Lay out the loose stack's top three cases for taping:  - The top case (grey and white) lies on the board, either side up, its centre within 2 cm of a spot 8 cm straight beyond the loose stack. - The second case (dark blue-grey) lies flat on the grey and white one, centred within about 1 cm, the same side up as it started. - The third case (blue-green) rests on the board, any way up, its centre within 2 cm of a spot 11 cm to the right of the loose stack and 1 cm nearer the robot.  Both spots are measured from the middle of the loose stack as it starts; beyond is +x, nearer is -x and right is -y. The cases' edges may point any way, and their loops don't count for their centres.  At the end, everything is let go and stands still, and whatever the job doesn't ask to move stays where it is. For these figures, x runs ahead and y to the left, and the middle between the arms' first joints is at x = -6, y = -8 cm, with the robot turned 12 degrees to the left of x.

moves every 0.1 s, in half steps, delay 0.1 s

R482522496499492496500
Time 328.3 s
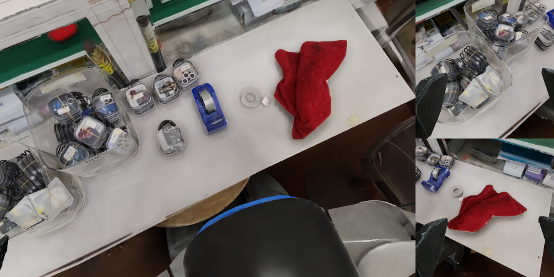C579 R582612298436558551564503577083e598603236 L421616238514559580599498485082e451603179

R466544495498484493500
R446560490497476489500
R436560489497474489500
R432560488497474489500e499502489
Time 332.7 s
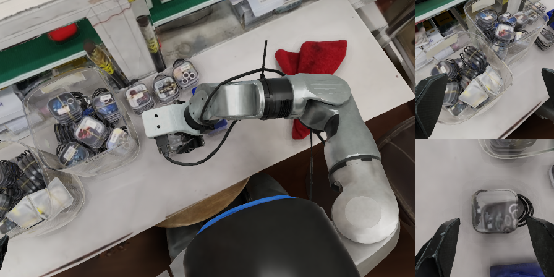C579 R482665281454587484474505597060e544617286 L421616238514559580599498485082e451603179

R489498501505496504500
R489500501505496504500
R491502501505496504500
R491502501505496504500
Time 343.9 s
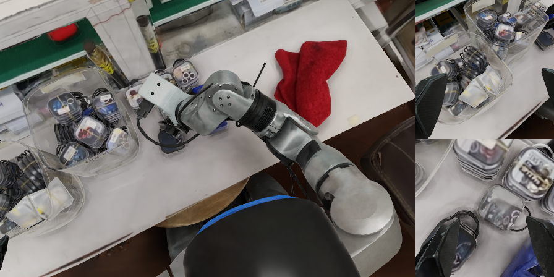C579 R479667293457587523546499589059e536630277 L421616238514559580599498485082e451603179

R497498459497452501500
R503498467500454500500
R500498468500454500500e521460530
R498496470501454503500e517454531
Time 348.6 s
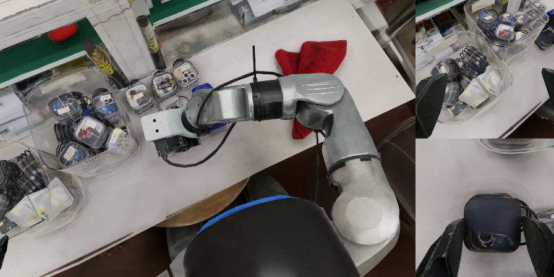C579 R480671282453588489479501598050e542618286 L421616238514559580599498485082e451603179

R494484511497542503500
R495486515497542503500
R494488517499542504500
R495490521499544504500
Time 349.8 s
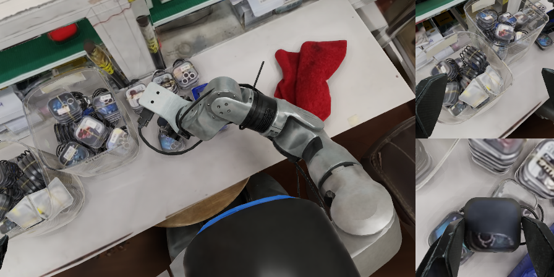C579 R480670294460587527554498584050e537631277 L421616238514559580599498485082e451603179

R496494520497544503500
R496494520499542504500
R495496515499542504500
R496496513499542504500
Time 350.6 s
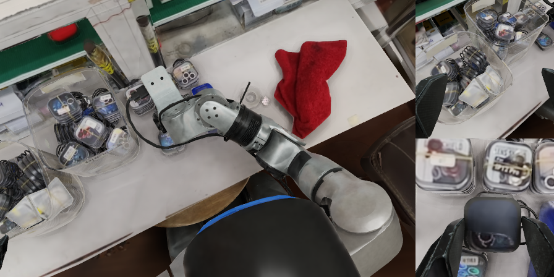C579 R479670299477587543588500548050e531635271 L421616238514559580599498485082e451603179

R496506499502508501500
R495508496
R493510496
R493510496
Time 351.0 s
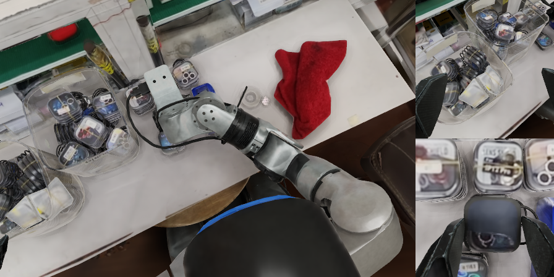C579 R480671300480587544590499543050e530635270 L421616238514559580599498485082e451603179

R493506496
R493500496
R494498494
R494498494
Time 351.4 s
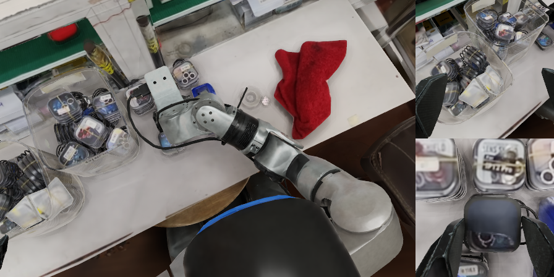C579 R480672300480587544590499543050e531635269 L421616238514559580599498485082e451603179

R494496494
R493496496
R494496498
R496498499
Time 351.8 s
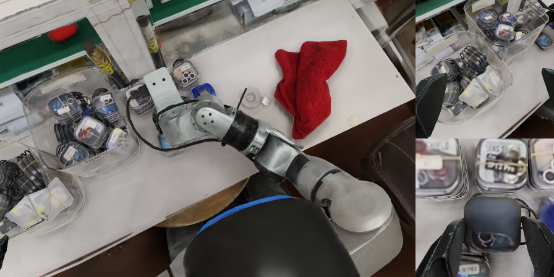C579 R479672300479587545590499544050e531635269 L421616238514559580599498485082e451603179

hold
hold
R501504503
R504508506
R503508511
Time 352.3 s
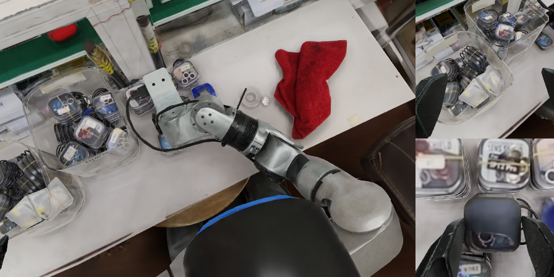C579 R479672300478587544589500545050e531635270 L421616238514559580599498485082e451603179

R501506515
R503508511
R504510508
R505514504
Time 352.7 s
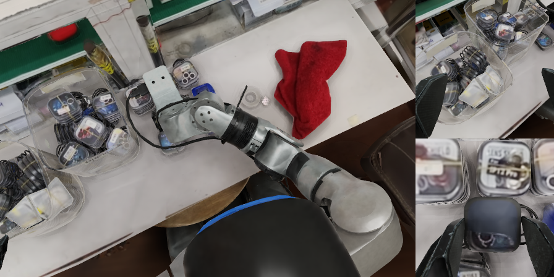C579 R479673301478587544589500545050e531635270 L421616238514559580599498485082e451603179

R505516504
R505514504
R506512502
R506508502501502498514
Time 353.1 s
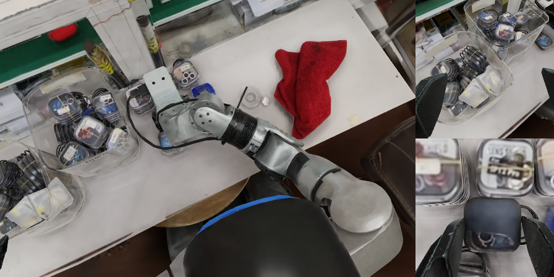C579 R478675301478587545589500545050e531635270 L421616238514559580599498485082e451603179

R506506502500502500509
R506506502500502500505
R504504501
hold
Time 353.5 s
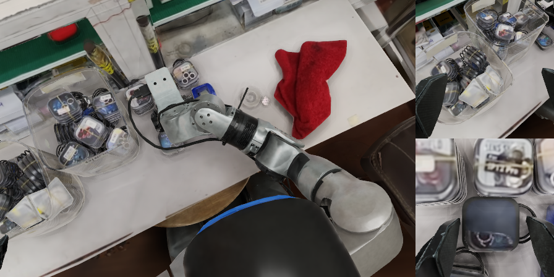C579 R479675301478587545590500544059e531635270 L421616238514559580599498485082e451603179

hold
R502498501
R502496501
R500482500
R500470500
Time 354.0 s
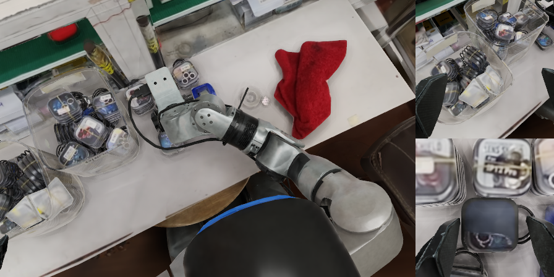C579 R479675302479586546590499544059e531635270 L421616238514559580599498485082e451603179

R494470494497490501500
R489476490497482501500
R492484487498468499500
R494486485498460499500
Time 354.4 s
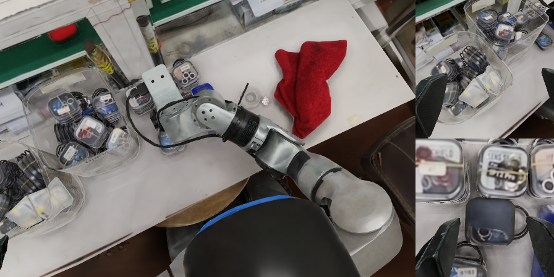C579 R479671301475587543586499551059e532634272 L421616238514559580599498485082e451603179

R496488480497454501500
R496492475497452501500
R494494468497450501500
R496496469497450501500
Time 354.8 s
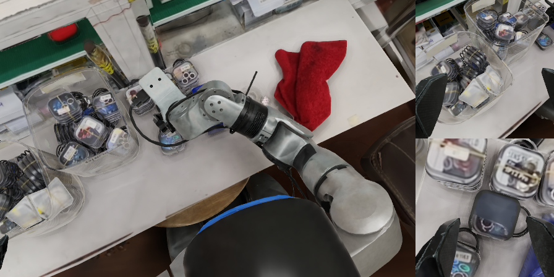C579 R479669298465587535569499572059e535632275 L421616238514559580599498485082e451603179

R497498465497450501500
R499498466500452500500
R499498466500454500500
R501498466500454500500
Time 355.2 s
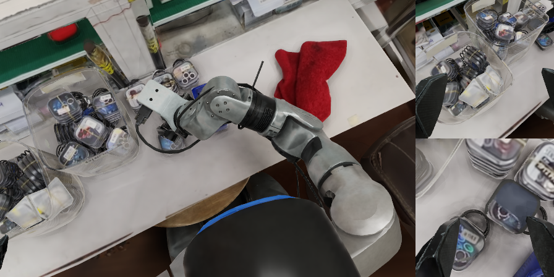C579 R478669292455587521545501589059e538629278 L421616238514559580599498485082e451603179

R502498469500454500500
R501498471500454500500
R499498470500454500500
R499498472500456500500
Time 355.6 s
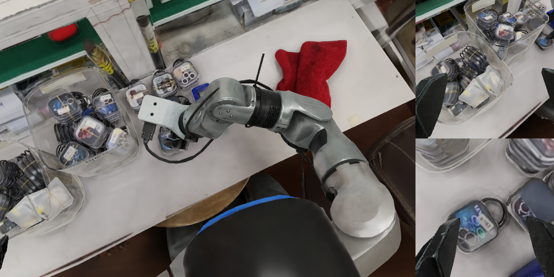C579 R479670286452587508518501598059e540625282 L421616238514559580599498485082e451603179

R499498477500456500500
R498498480499456502500
R498498487499456502500
R497496491499456502500
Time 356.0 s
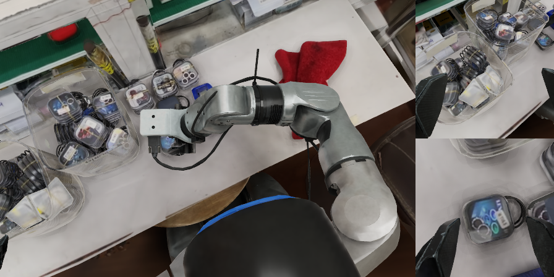C579 R480670281452587493489502599059e541620285 L421616238514559580599498485082e451603179

R497496497499462502500
R497496503501468503500
R497500509501484503500
R496504513501494503500
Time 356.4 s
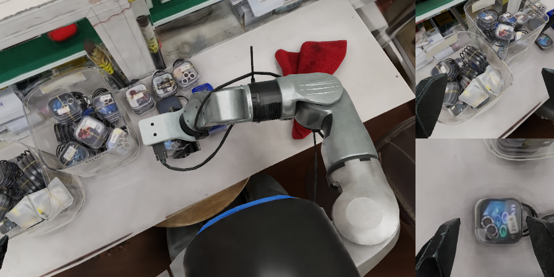C579 R480670279455587482468503595059e541616286 L421616238514559580599498485082e451603179

R493504515
R494506513
R494506513501506504500
R496502513501506503500
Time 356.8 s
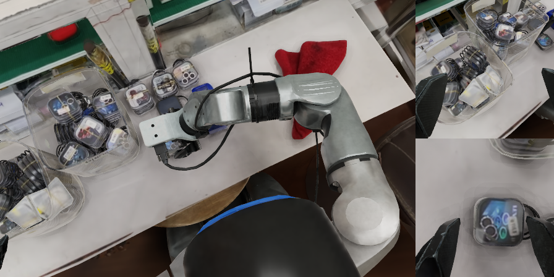C579 R480672279455587481466503594059e541616286 L421616238514559580599498485082e451603179

R493496515501506503500
R494494513
R493492515501506503500
R493492515501504503500
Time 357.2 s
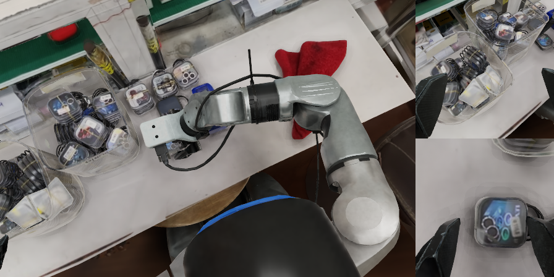C579 R480673279455587481467503594059e541617286 L421616238514559580599498485082e451603179

R494492513
R494492513
R494492506
R496494505
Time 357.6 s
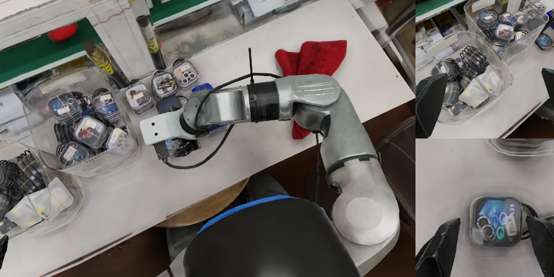C579 R480672280454587482468503595059e541617286 L421616238514559580599498485082e451603179

R499498504
hold
hold
hold
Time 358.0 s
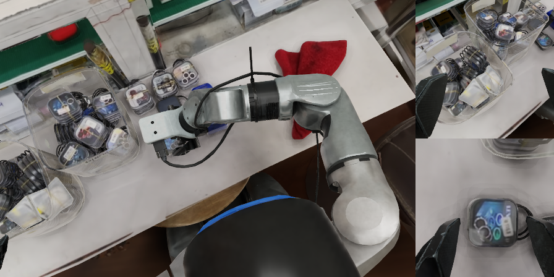C579 R479672281454587482468502595059e541617286 L421616238514559580599498485082e451603179

hold
R502510501
R502520501
R503524499
R504524495
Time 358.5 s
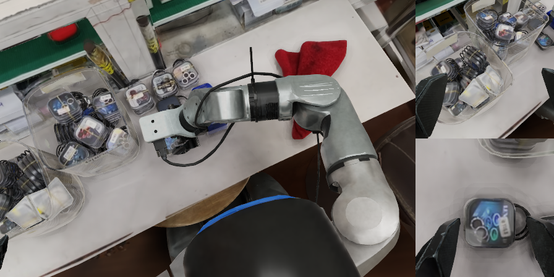C579 R479674281453587483469502595059e541617286 L421616238514559580599498485082e451603179

R504516495
R504512495
R504508495498498499485
R504508495498498499485
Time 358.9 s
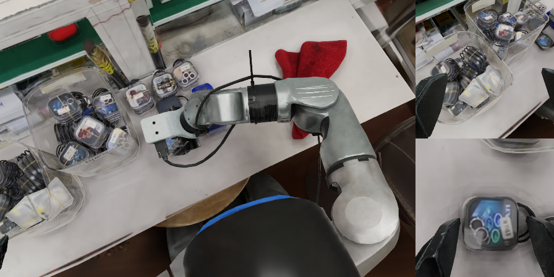C579 R479675281453586483469502595053e541618286 L421616238514559580599498485082e451603179

R502506494498498499491
R503508497501500498495
R503506497501500498495
R504506495499500497495
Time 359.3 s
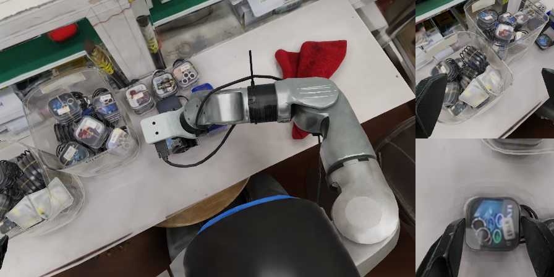C579 R479675281452586482468502595049e541618286 L421616238514559580599498485082e451603179

R505496497499500497505
R503488497
R506486494499508497500
R504486495500518500500
R511484480499532504500
R517484468499540504500
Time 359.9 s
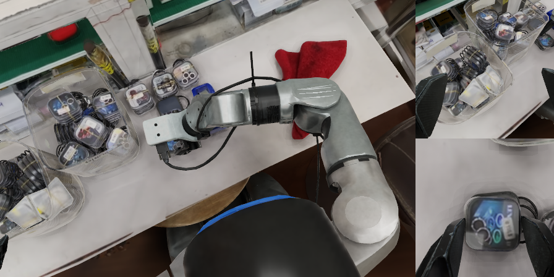C579 R481675280453587488477501597049e543621284 L421616238514559580599498485082e451603179

R532484449499542504500
R541482442499542502500
R549482441501542503500
R556482447501540503500
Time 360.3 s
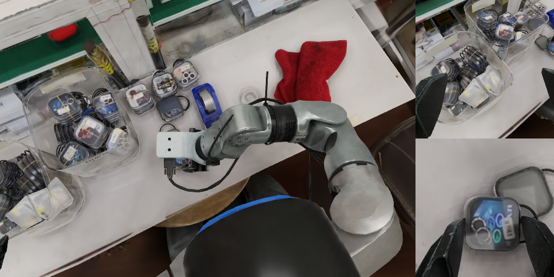C579 R489675270452588500505502600049e549632277 L421616238514559580599498485082e451603179

R554480470503540503500
R552480484503540505500
R547484505501540504500e554502484
R545488523499542504500e556494491
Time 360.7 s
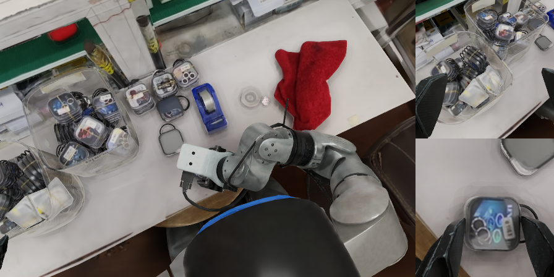C579 R499674267454587515531500595049e556640268 L421616238514559580599498485082e451603179

R537492535499542504500
R527494532496538505500
R518492534498528506500
R514494528499526504500
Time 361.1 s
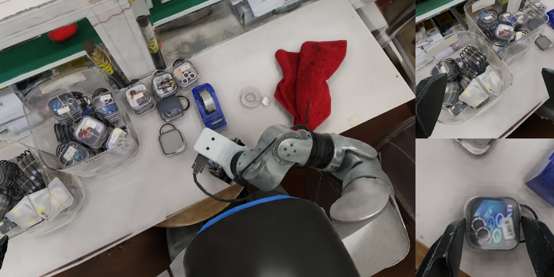C579 R505673275459587526552499586049e563639267 L421616238514559580599498485082e451603179

R511496523499526504500
R508496520499526504500
R506496515497518503500e509492505
R505498510497522501500e505496504
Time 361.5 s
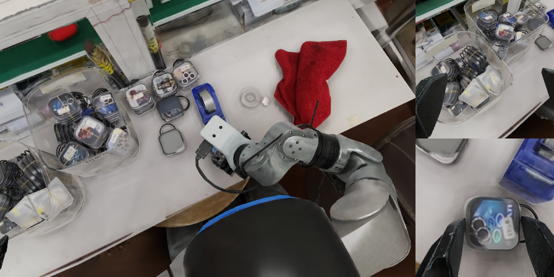C579 R507673279462587532564499577049e565639266 L421616238514559580599498485082e451603179

R505500504497526501500
R499506496495518503500
R500510494497508501500
R499512496
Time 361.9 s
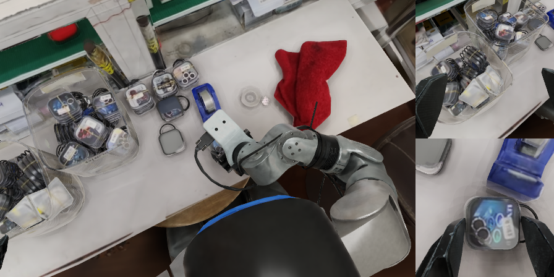C579 R507673280465587536572500569049e565639265 L421616238514559580599498485082e451603179

R498514493
R498512493
R498508493
R498504493
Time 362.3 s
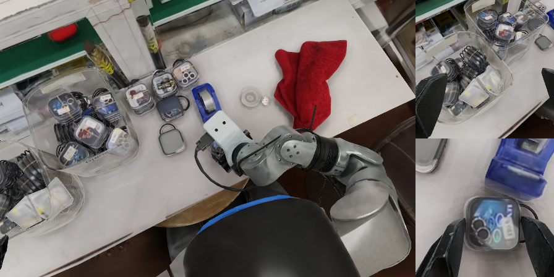C579 R508675280466587536572499569049e565640264 L421616238514559580599498485082e451603179

R498502493
R498502493
R498500493
R499500491
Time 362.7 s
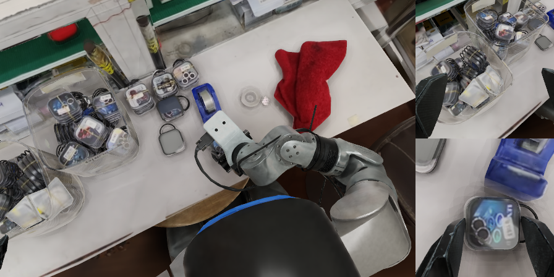C579 R508675280466587536572499569049e565640264 L421616238514559580599498485082e451603179

R498500493
R497500495
hold
hold
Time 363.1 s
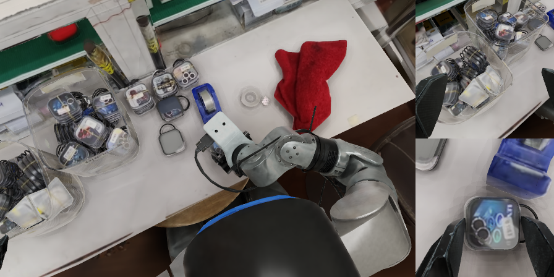C579 R507675280465587536572500569049e565640264 L421616238514559580599498485082e451603179

hold
R501504503
R503508505
R502510507
R504510508
R504510506
